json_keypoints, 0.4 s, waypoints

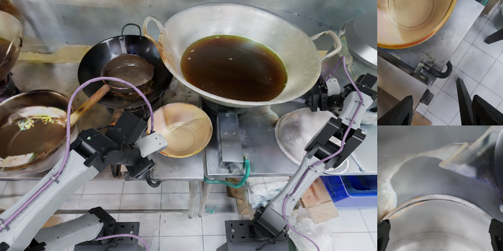R 489 -587 147, 64 11 -76, 16 -99 -1, 90. L 184 116 223, 31 -28 -91, -83 -55 -11, 54. Camera -117 4 856, 56 -3 -83, -2 -100 3
{"right": {"points": [412.1, -600.2, 237.5, 480.3, -532.5, 147.2, 498.0, -640.6, 145.9]}, "left": {"points": [146.9, 149.2, 332.5, 153.0, 95.8, 219.0, 214.4, 136.4, 227.4]}}

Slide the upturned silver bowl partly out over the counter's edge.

{"right": {"points": [425.5, -593.4, 219.0, 494.9, -525.7, 129.5, 513.1, -633.8, 129.0]}, "left": {"points": [147.3, 150.3, 332.2, 152.9, 96.6, 218.8, 214.5, 137.4, 226.9]}}
